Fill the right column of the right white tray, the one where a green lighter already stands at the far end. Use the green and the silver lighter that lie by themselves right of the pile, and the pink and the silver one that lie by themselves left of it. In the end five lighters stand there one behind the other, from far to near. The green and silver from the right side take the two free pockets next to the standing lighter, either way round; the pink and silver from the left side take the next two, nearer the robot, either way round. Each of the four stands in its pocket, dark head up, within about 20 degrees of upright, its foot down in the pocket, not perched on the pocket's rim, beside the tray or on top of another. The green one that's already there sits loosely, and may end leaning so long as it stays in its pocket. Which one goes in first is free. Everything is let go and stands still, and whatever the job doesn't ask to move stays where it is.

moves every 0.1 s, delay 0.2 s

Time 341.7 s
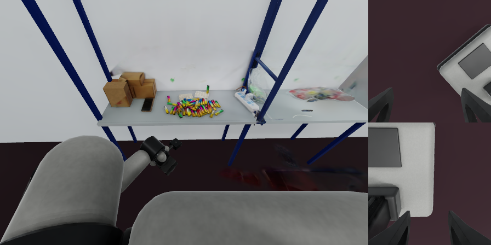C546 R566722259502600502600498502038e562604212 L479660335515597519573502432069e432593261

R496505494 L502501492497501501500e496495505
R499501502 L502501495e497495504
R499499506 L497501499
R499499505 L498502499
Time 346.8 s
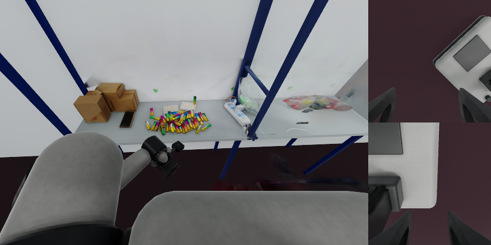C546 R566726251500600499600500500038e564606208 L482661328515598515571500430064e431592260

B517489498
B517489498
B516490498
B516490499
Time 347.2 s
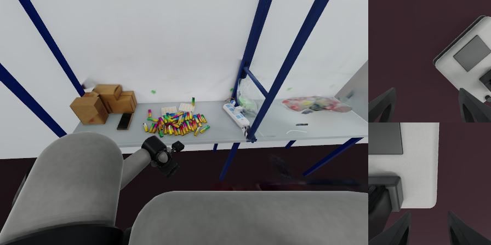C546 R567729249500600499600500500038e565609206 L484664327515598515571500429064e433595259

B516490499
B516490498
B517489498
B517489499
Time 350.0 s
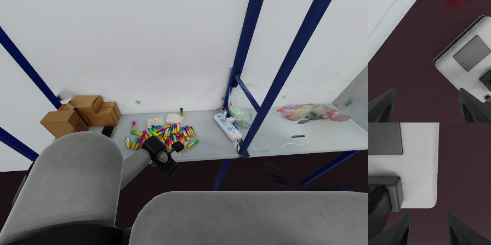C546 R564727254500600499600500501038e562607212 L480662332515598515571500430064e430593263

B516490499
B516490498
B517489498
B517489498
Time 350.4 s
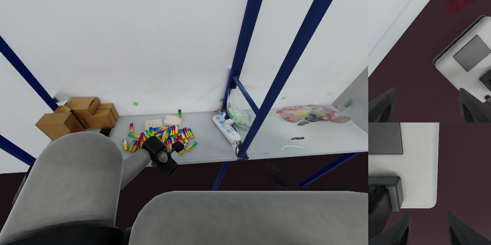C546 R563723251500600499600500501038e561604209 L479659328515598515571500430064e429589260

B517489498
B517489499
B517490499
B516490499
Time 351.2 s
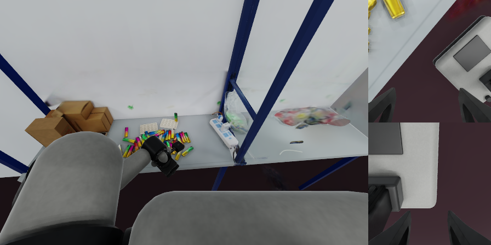C546 R567723247500600499600500500038e564603205 L483658325515598515571500429064e432589257

B517489499
B517489498
B517489498
B516490498
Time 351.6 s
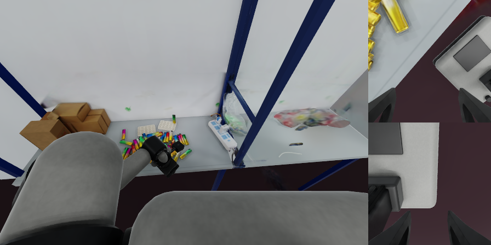C546 R566725251500600499600500501038e564605208 L482660328515598515571500430064e432590259

B516490499
B516490499
B517490499
B517489498
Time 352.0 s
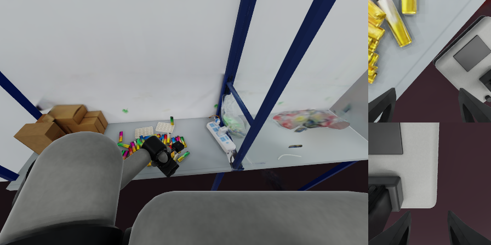C547 R565726251500600499600500500038e564607208 L482662328515598515571500430064e431592260

B517489498
B517489498
B516490499
B516490499
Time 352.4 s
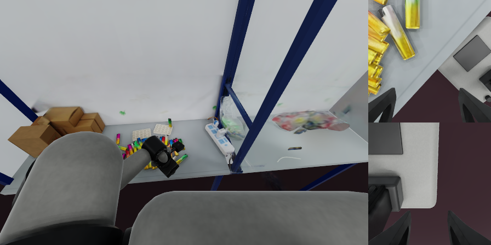C547 R569728247500600499600500501038e568608204 L485663323514598515572500431064e435594254

B516490498
B516490498
B517489498
B517489499
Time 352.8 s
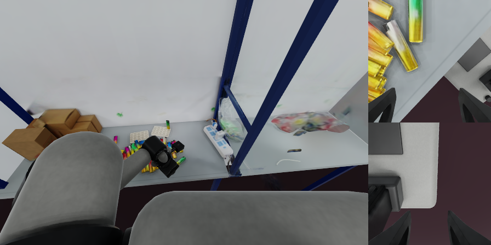C546 R568720254500600499600500501038e567601212 L484656331515598515571500430064e434586263

B517489499
B517490499
B517490498
B516490498
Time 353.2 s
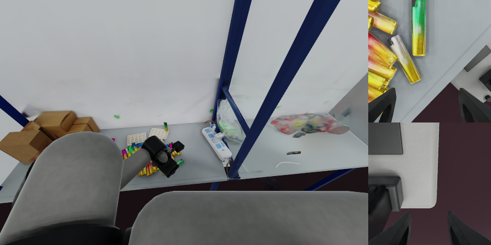C546 R568720256500600499600500500038e566600213 L484655333515598515571500430064e434586265

B516490498
B516489499
B517490499
B517489498
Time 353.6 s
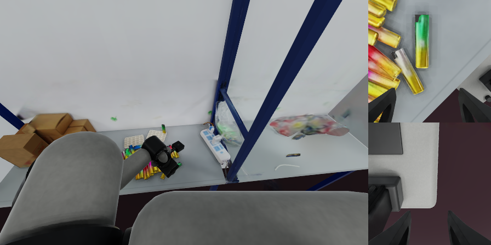C546 R566723253500600499600500500038e563603211 L482658331515598515571500429064e431589263

B517490498
B517489498
B517490499
B516490499
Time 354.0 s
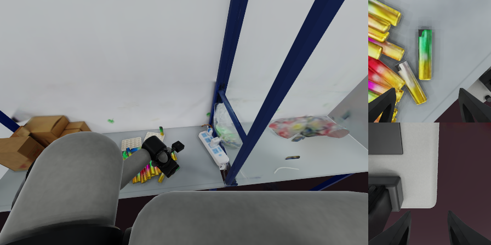C546 R566723251500600499600500501038e564603209 L481658328514598515572500430064e431589259

B516490498
B512492499
B508494499
B504497500
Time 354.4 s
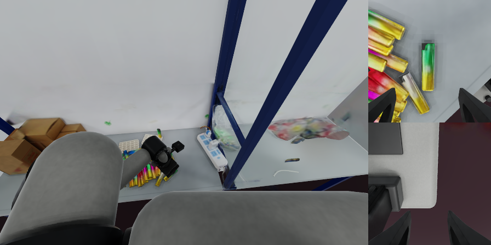C547 R565726250500600499600500500038e562606207 L482661328515598515571500429064e430592259

hold
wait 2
L501503501498500501495
L501506501497501503495
L502507501496501504500
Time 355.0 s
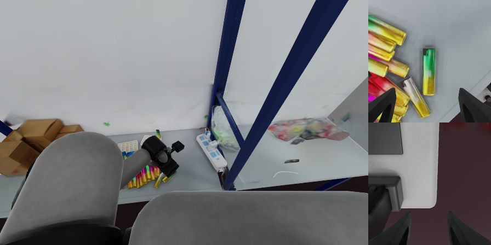C547 R564726249500600499600500500038e562606206 L481662326514598514571500429062e431592260

L502504503497500504500
L502504504497500504495
L503505503496501504495e506496517
L502506503496501504500e506495518
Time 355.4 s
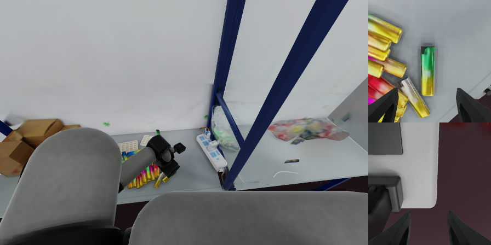C547 R564726249500600499600500500038e562606206 L481665326509599509570500429057e433591264

L500504505497500504500
L501504504497500504495
L503506501497501504495
L503506502497501504495
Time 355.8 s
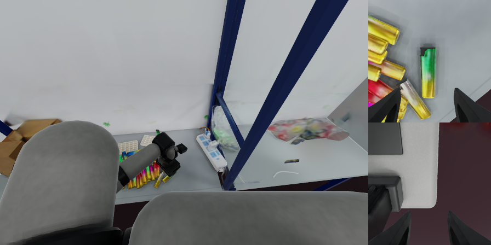C547 R564726249500600499600500500038e562606206 L481667327504600503570500429052e436591269

L502505503497501504500
L502504503496500504495e508494517
L503505503496500503494e509493518
L502504506497501504495
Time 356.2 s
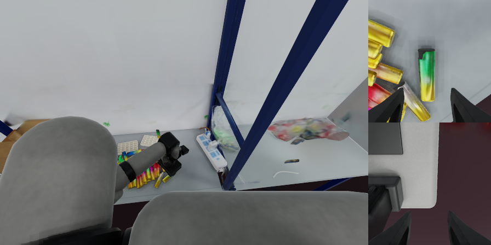C547 R564726249500600499600500500038e562606206 L482671326498600497569499428045e440590274

L503504505498501504500
L505504503497501503494
L503505502496501504495
L502505502496501504500
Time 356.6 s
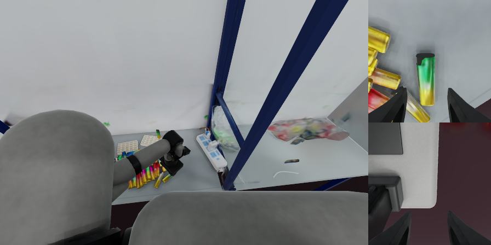C547 R564726249500600499600500500038e562606206 L483673327493600493569500427038e444589279

L503504503497501504500
L502505502e508493513
L502506502e505492510
L501505505
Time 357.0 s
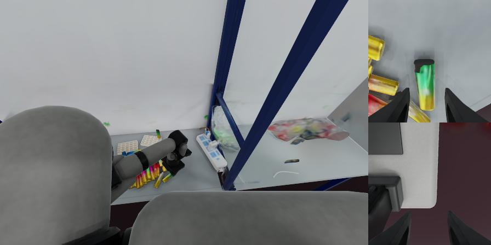C547 R564726249500600499600500500038e562606206 L483676326488598487568499427035e448587283

L501504504
L503506502
L502505501
L502504501
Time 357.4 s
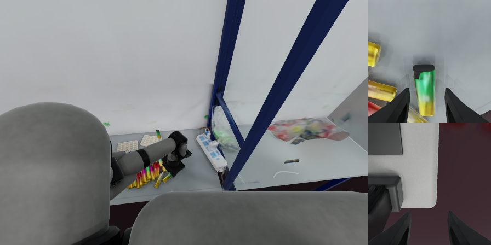C547 R564726249500600499600500500038e562606206 L483678327487598488568500427035e449586285

L503504501e502493507
L502505501e503492509
L500502504
L501503505
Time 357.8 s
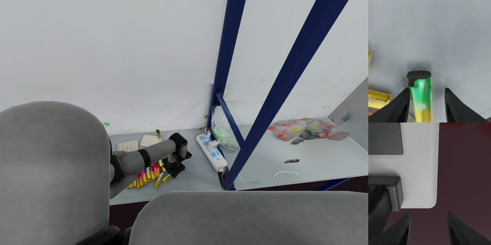C547 R564726249500600499600500500038e562606206 L483680326487598487568499427035e450585286

L501505504
L500500500500500500500
L500500500
hold
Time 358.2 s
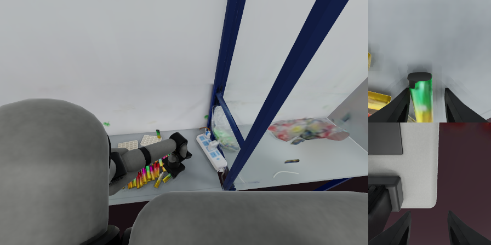C547 R564726249500600499600500500038e562606206 L483680327487598487568499427035e450584287

hold
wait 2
L499500501500500500495
L500500501500500500495
L500500501500500500492
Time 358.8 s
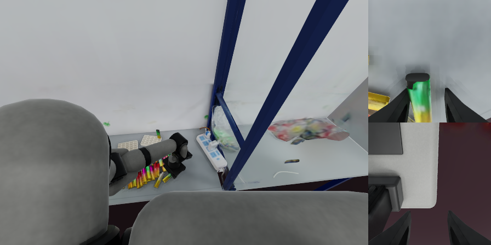C547 R564726249500600499600500500038e562606206 L483680327487598487568499427034e450584287

L500500500500500500492
L500500500499500500492
L500500500499500500492
L500501499500500500492
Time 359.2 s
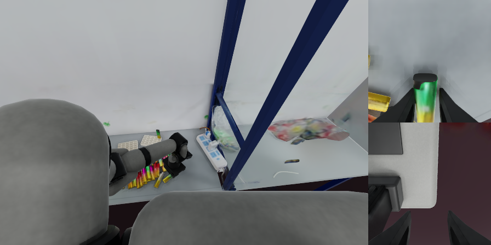C547 R564726249500600499600500500038e562606206 L483680327487598487568499427021e450584287

L501501499500500500492
L501500499500500500495
L500500499500500500495
L499491501503498498506
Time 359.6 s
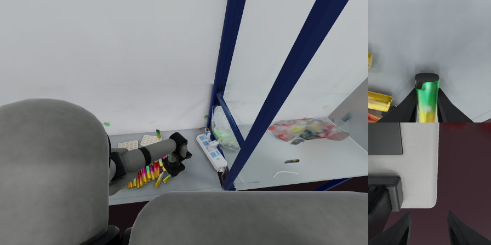C547 R564726249500600499600500500038e562606206 L483680327487598487568499427019e449585286

L499482503507496496500
L491478508510493494500
L485479510512491492500
L483481513514490491500
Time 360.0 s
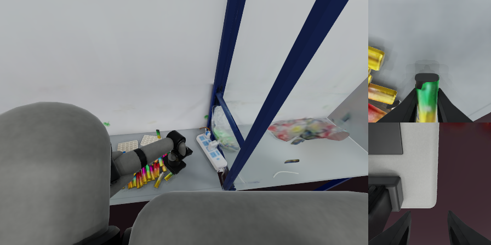C547 R564726249500600499600500500038e562606206 L484674330494600496572501430019e444586282

L484481516516490490500
L484483517516490490500
L482485518516490490500
L482487519516490490500e488511466
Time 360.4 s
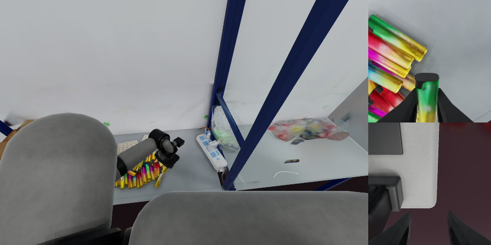C547 R564726249500600499600500500038e562606206 L479665338509598519581504442019e433587271

L483488519516490490500e494516464
L488494516515490489500
L490498513514491488500
L486495520515490489500
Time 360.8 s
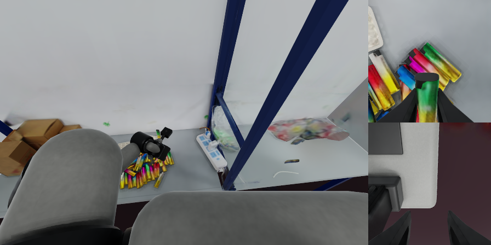C547 R564726249500600499600500500038e562606206 L472659348517588545590505456019e428590259

L485495521516490489500e510517475
L487497522516491488500e517522476
L489502519515491488500
L491503520515491487500
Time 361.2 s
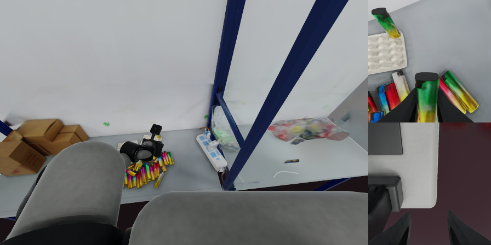C547 R564726249500600499600500500038e562606206 L464655358521571567595500470019e430595251

L486501524517489488500
L485502526517489488500
L488503525517490488500
L488504522514492490500
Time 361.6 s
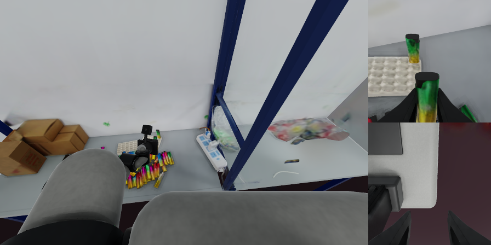C547 R564726249500600499600500500038e562606206 L458657368521546586598488483019e439602247

L490502521513493491500
L493498518510495493500e522509512
L495496515508496495500
L500497512505498497500
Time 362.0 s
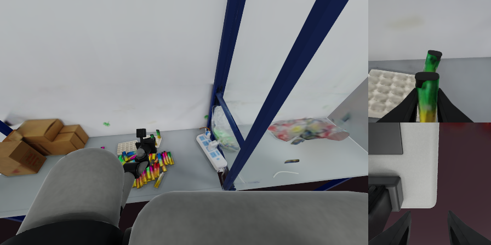C547 R564726249500600499600500500038e562606206 L454660374516531594597479490019e447606250

L502502511
L501501509
L501499508
L502498505
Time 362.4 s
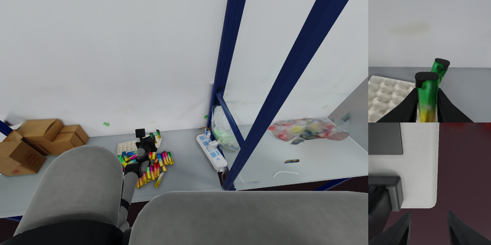C547 R564726249500600499600500500038e562606206 L454661376515529594597478491019e451607253

L502498503
L501497503
L501497503
L501497503
